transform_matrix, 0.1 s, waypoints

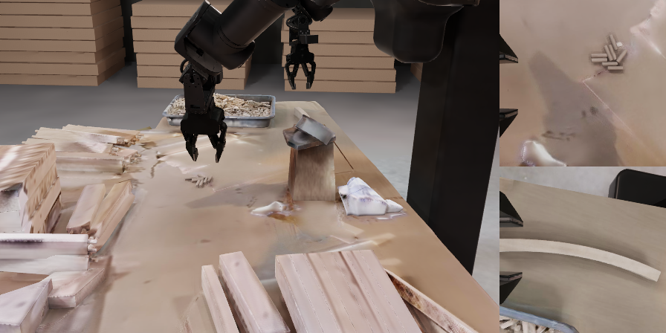R 108 -594 119, -3 24 -97, 99 12 0, 45. L 466 79 138, -7 -25 -97, -96 27 0, 45. Camera 509 1227 580, -11 -92 -38, -99 12 0
right matrix: -0.116 0.993 -0.030 0.108 0.963 0.120 0.242 -0.594 0.244 -0.001 -0.970 0.119; gripper: 0.045
left matrix: -0.264 -0.962 -0.073 0.466 -0.930 0.274 -0.246 0.079 0.257 0.003 -0.966 0.138; gripper: 0.045

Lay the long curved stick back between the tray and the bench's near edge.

done
